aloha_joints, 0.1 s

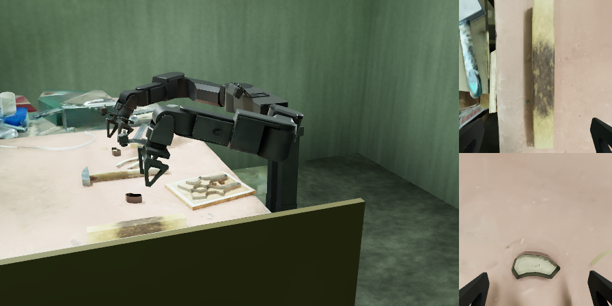R joints -92 59 89 -100 -91 -22 65, 624 -292 75, 43 16 -89, 34 -94 0, 83. L joints 108 -60 -93 79 93 17 -84, 638 422 183, 34 -2 -94, -5 -100 0, 89. Torso joints 12. Base. Camera 876 1687 714, -34 -88 -34, -93 36 0
[1.888, -1.039, -1.631, 1.374, 1.618, 0.289, -1.473, 0.89, -1.597, 1.022, 1.557, -1.742, -1.580, -0.376, 1.129, 0.83, 0.012, 0.000, 0.000, 0.000]

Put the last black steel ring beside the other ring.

[1.888, -1.039, -1.631, 1.374, 1.618, 0.289, -1.473, 0.90, -1.597, 1.022, 1.557, -1.745, -1.578, -0.377, 1.109, 0.83, 0.012, 0.000, 0.000, 0.000]
